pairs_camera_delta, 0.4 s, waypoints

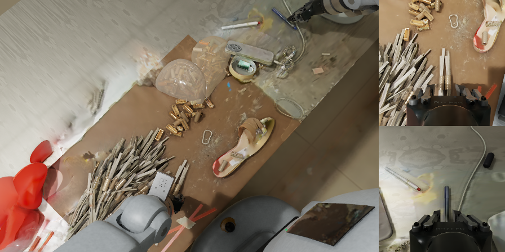R 339 -364 1140, -34 -8 94, 74 -64 21, 25. L -48 182 961, 14 -1 99, 92 37 -13, 45. Camera 1018, 0 -31 -95

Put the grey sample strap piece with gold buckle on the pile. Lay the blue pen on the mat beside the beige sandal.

R: position x=-12 y=-5 z=+36 rotation rx=+0.0 ry=+0.4 rz=+1.4 grip=+1 | L: position x=+6 y=-3 z=+30 rotation rx=-0.1 ry=+0.7 rz=+2.0 grip=-8
